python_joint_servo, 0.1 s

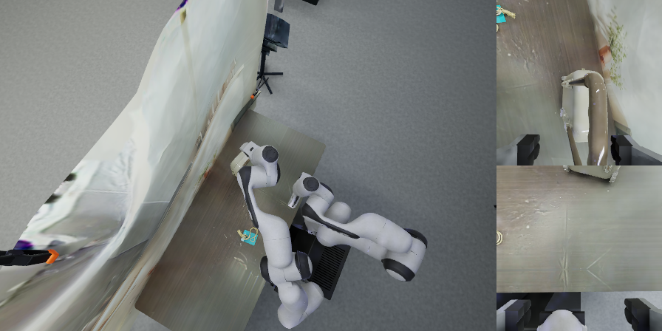R joints -6 -56 -10 -168 -7 113 36, 251 -290 300, 0 2 -100, 0 -100 -2, 78. L joints -27 37 -33 -61 30 104 -88, 545 -314 424, 26 -5 -96, 94 -23 27, 61. Camera 444 -54 1485, 10 -20 -97, -89 -46 0
right.servo_j([-0.112, -0.976, -0.175, -2.938, -0.129, 1.968, 0.625])
right.gripper.move(0.078)
left.servo_j([-0.469, 0.638, -0.569, -1.056, 0.521, 1.807, -1.533])
left.gripper.move(0.061)

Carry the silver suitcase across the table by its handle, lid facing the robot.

left.servo_j([-0.457, 0.635, -0.583, -1.065, 0.494, 1.797, -1.523])
left.gripper.move(0.052)
